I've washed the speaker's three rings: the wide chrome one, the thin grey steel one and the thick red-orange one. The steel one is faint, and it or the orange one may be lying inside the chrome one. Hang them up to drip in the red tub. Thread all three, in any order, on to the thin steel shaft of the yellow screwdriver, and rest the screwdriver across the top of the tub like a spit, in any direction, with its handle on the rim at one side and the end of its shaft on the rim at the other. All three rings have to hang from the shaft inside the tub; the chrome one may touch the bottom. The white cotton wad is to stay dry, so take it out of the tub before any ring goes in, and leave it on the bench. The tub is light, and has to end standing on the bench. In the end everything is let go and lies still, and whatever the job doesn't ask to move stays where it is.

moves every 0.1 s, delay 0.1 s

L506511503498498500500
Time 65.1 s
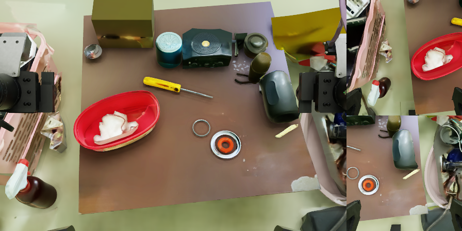C565 R571641333502589545600498500090 L429639330501589546600500498090

L512522505496496499500
L517534508494493499500
L518537511494490499500
L516536513495488500500
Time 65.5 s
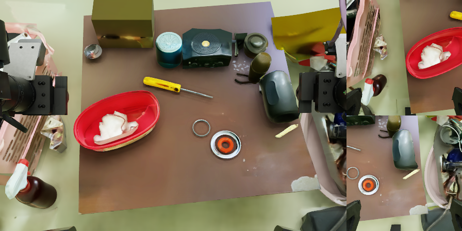C565 R571641333502589545600498500090 L434647331502591541600498499090

L516536515496487500500
L515537515496487500500
L515537515496487499500
L516537515496487499500
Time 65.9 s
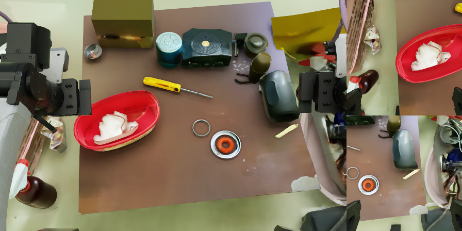C565 R571641333502589545600498500090 L441659334499594534600498507090

L517538514496487500500
L518538514496487500500
L517538513495487500500
L517538513495487500500
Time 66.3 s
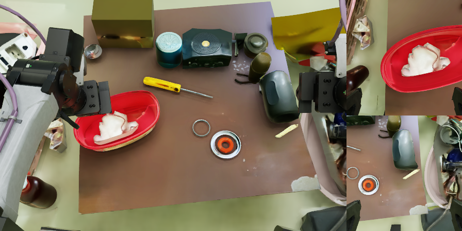C565 R571641333502589545600498500090 L447672337498596527599498516090

L516536512495487500500
L511527508497490500500
L508523506497491500500
L506519504498492501500
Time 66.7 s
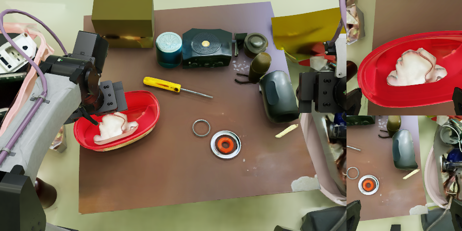C565 R571641333502589545600498500090 L452682341497598521597498524090

L507520503497493501500
L507519502496494501500
L505517500497495502500
L503514499497496502500
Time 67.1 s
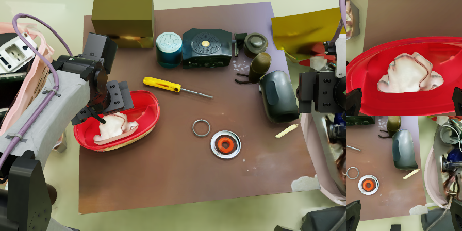C565 R571641333502589545600498500090 L455687342496598519596498529090

L503512499497496502500
L502513499497496502500
L502513499497496502500
L502511499497497502500
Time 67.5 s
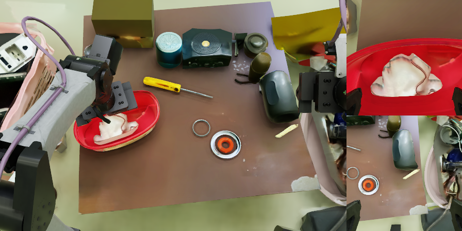C565 R571641333502589545600498500090 L457690343496598517595498532090

L500508499498498502500
L499506498498498502500
L499503498
L499503497
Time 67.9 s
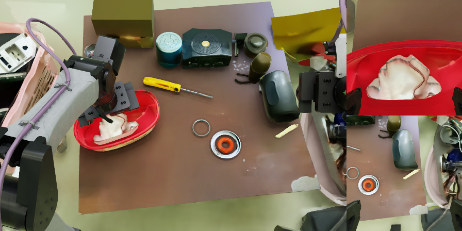C565 R571641333502589545600498500090 L457692343496598517594498533090

L498503497
L498503497
L498503497
L499502497
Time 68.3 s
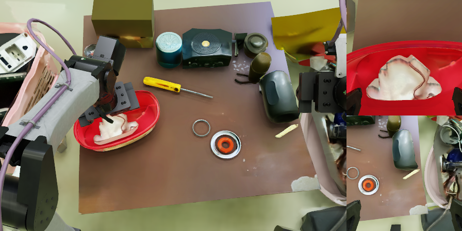C565 R571641333502589545600498500090 L457692343495598517594499534090

L499501497
L499500498
L499500498
hold
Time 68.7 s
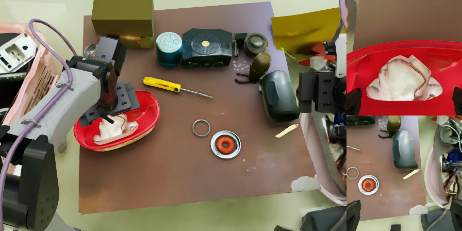C565 R571641333502589545600498500090 L457692343494598516594500534090

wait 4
L500513500
L500524499
L499532497
L500530500
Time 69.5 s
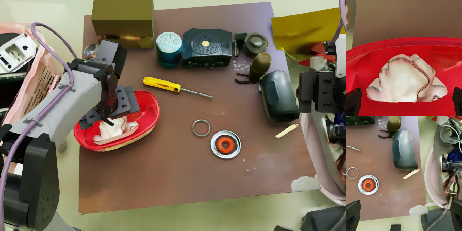C565 R571641333502589545600498500090 L457698341493599513594502534090

L501523505
L502517508504500498500
L502515506503500499500
L501514504
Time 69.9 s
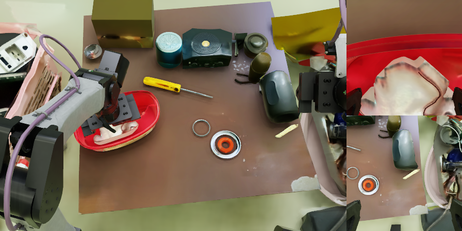C565 R571641333502589545600498500090 L457704341493599514594502534090

L501513504
L501512503
L501512502
L500512501
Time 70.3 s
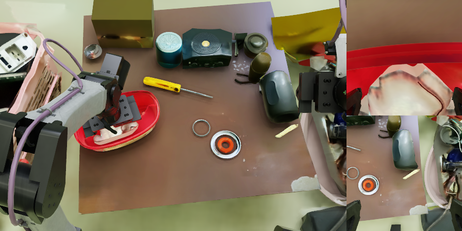C565 R571641333502589545600498500090 L457707342493599514594501534090

L500510501
L500507501
L500504502
L500504501
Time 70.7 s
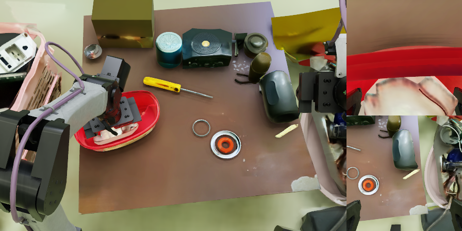C565 R571641333502589545600498500090 L457708342494599514594501534090

L500504500
L500504500
L500503500
hold
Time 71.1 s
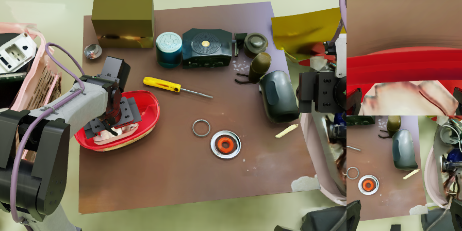C565 R571641333502589545600498500090 L457709342494599515594501534090

hold
hold
hold
hold
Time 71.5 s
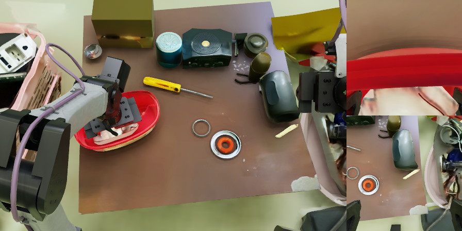C565 R571641333502589545600498500090 L457709342494599515594501534090

L500500499500500500460
L500500499500500500460
L500500499500500500478
L500500500500500500480
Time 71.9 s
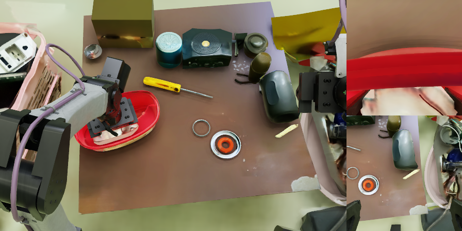C565 R571641333502589545600498500090 L457709342494599515594501534070

L500499500500500499480
L500499500500500499480
L500484500
L501470500
L502446501
L504424503
L516433494503503499490
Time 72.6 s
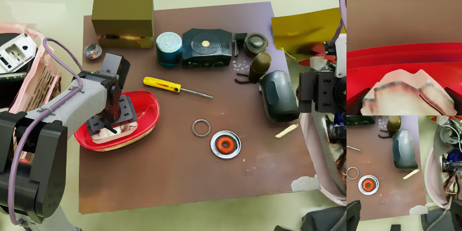C565 R571641333502589545600498500090 L457700343494599515594501534070

L526454481501504499490
L532478468496505501490
L534492467496505501490
L533495472498503501490
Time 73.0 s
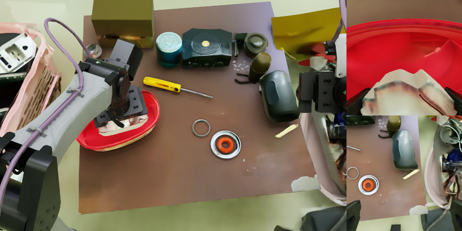C565 R571641333502589545600498500090 L466690339496598517596499528070

L534497475500503500490
L524497481
L523500482502501500490
L526502483502501500490
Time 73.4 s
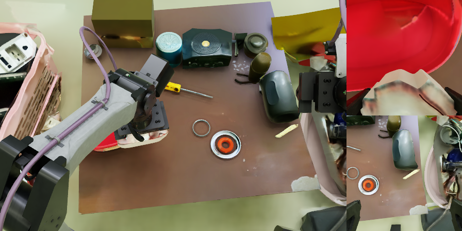C565 R571641333502589545600498500090 L478691332497599515598500522070

L532505481502502500490
L527502486502502500490
L519516492
L511527495502499501490
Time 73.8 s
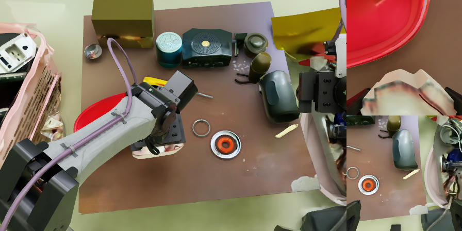C565 R571641333502589545600498500090 L488693325498599515599500516070

L509533496
L510528497
L511516503503500499490
L508512506504499498490
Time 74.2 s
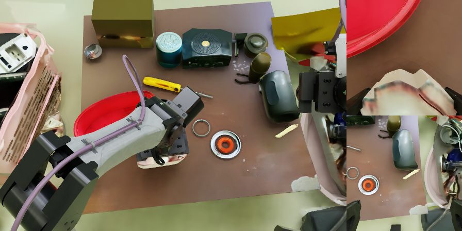C565 R571641333502589545600498500090 L489702323495599513599503517070

L504511506503499499490
L502513503
L501512503
L501511502
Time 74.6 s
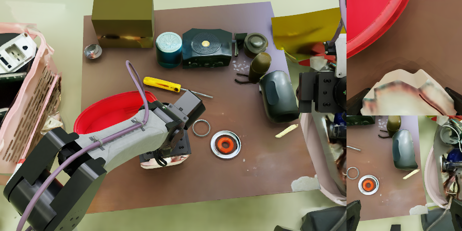C565 R571641333502589545600498500090 L491707324496599515599501517070

L501509502
L501509502
L501509502
L501507502
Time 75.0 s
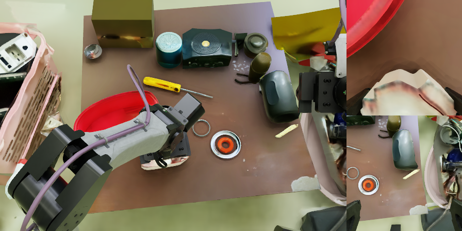C565 R571641333502589545600498500090 L491709324497599515599501517070

L500504502
L500502502
hold
hold
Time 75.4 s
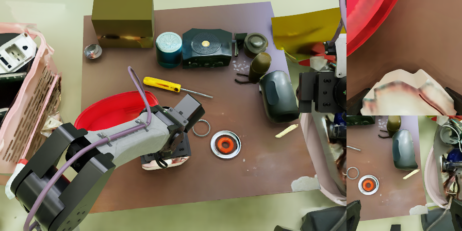C565 R571641333502589545600498500090 L491710324497599516599500517070

hold
hold
hold
hold
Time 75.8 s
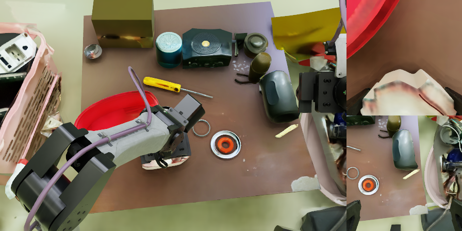C565 R571641333502589545600498500090 L491711324497599516598500517070

hold
hold
hold
L500500499500500500520
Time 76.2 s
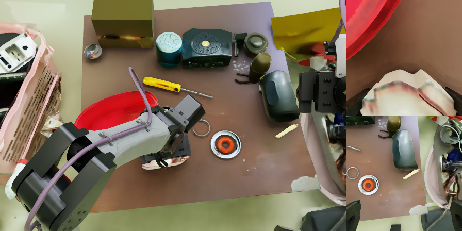C565 R571641333502589545600498500090 L491711324496599517598501518070

L500500499500500500520
L500500499500500499517
hold
hold
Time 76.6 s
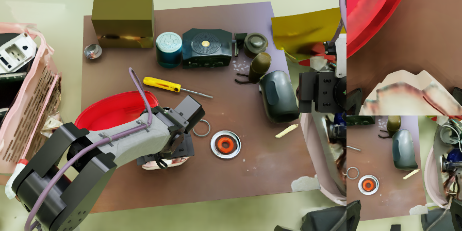C565 R571641333502589545600498500090 L490711324496599516598501518089

L502498501
R494511500498497500500 L502484501
R487523500495495499500 L502470501
R482535500492493498500 L503460505501504498500
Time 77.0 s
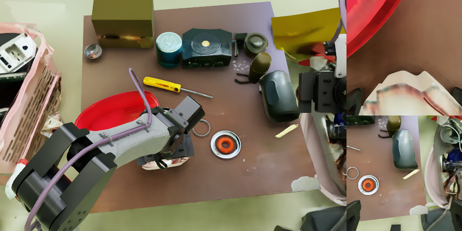C565 R570643333502590544600498500090 L490711324495599516598502518089

R478538500492491498500 L505453509502507497500
R479537502493491497500 L503454509502510497500
R480537502494492497500 L501465508500514498500
R479537503494491497500 L499473509500517498500
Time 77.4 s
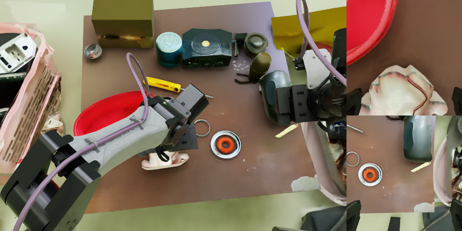C565 R563655332499594534599497511090 L493700327499598519599499512089

R480538503493492497500 L500478511500519498500
R480539504492492498500 L502477513501520497500
R480541504492492498500 L505475515502520496500
R480542503491492498500 L506475516502521495500
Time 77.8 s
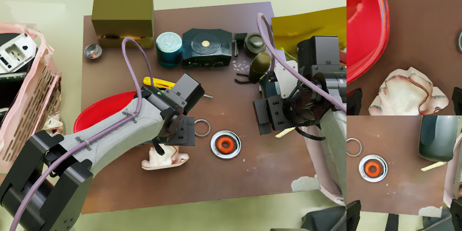C565 R556667332498596527597496522090 L492696330501598519600500497089

R479542502492492497500 L506475515502521495500
R478541502492492497500 L506476514502521495500
R479542501492492497500 L506476514502521495500
R479542502491492498500 L506477514502521495500
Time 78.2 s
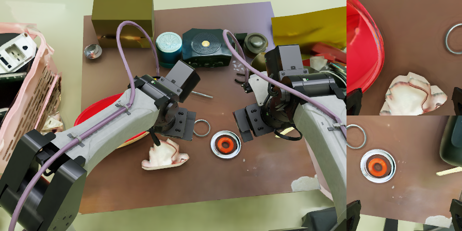C565 R549680332498598518594496532090 L492692335506598519598498479089

R479542501491492498500 L506477515502521495500
R479542500491491498500 L506479514502522495500
R478542499491491497500 L506481514502522495500
R478543498491491497500 L506483513501522495500
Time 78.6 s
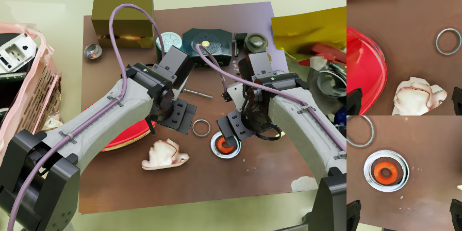C565 R542693333499600509591498541090 L493686339512597520592496462089

R478543498490491497500 L506484514501522496500
R486530497493494498500 L507484516501524495500
R494516496496496499500 L508483518501527495500
R499504497 L508486519502529495500
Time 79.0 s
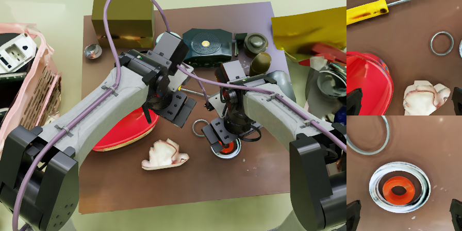C565 R536705333501600500587499549090 L494682345518596519583495445089

R500502495 L508489519502530494500
R500502494497499499500 L508496517502531494493
R501502493497499499500 L508500517501532494493
R501502493497499499500 L509505518502532494489
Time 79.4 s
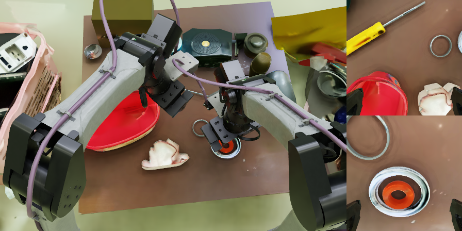C565 R535705334500600502587499549090 L495681352525596515567494426085

R501502493497499499500 L509507518502532493493
R501502493497499499500 L509509518503532492490
R500501495 L509509518503532492493
R500501497 L510509519503532492491
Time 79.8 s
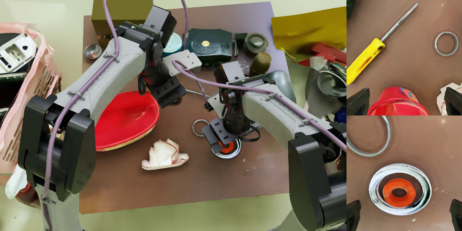C565 R535706332501600500587499550090 L496687359531595507540493409070

L510509518503531491494
L510509517502531491490
L508509516502531491493
L508508515502530492490
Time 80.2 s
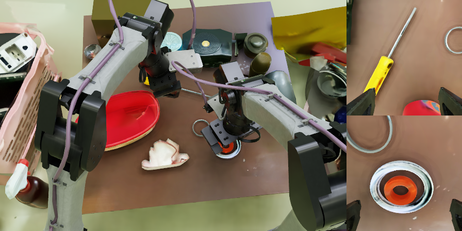C565 R535706332501600499587499550090 L498692367536593501514496401059

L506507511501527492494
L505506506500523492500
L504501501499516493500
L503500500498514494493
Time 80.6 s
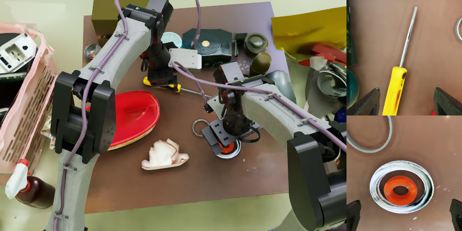C565 R535706332501600499587500550090 L500695371537593496494498400053

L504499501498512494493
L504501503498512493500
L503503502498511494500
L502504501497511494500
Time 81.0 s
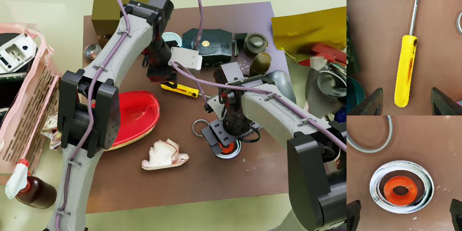C565 R535706332501600499587499550090 L501696373538592493483500402046

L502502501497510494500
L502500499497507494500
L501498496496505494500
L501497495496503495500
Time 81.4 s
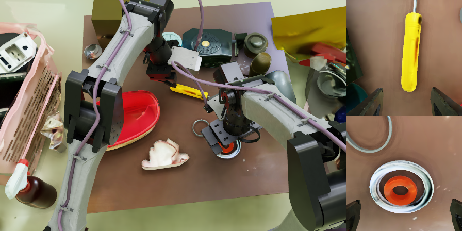C565 R535706332501600499587499550090 L501698375538592490475500403046

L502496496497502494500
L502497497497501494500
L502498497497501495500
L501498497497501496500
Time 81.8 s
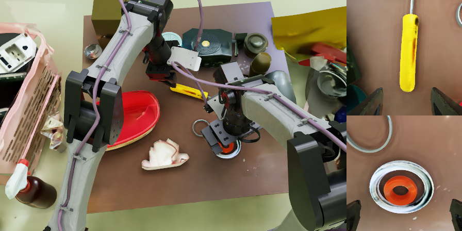C565 R535706332501600499587499550090 L501697374539591489474500404046

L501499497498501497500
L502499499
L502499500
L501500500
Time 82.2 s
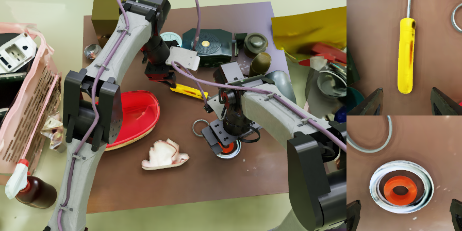C565 R535706332501600499587499550090 L502697373542590487473499404046

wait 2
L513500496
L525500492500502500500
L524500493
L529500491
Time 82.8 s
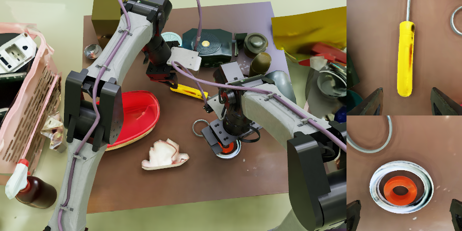C565 R535706332501600499587499550090 L504697373542590487472499404046

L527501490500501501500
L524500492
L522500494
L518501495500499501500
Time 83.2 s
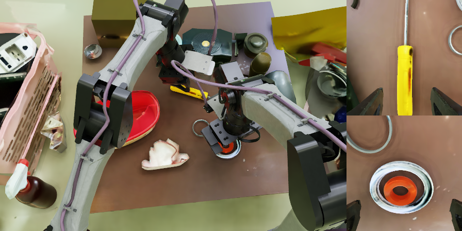C565 R535706332501600499587499550090 L511697370542590485469499405046

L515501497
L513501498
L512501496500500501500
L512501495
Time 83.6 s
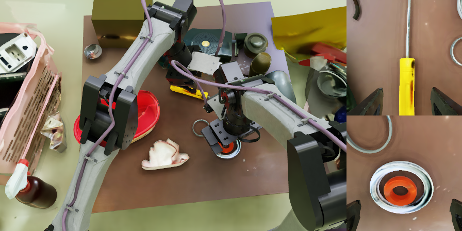C565 R535706332501600499587499550090 L515697370542590485469499405046

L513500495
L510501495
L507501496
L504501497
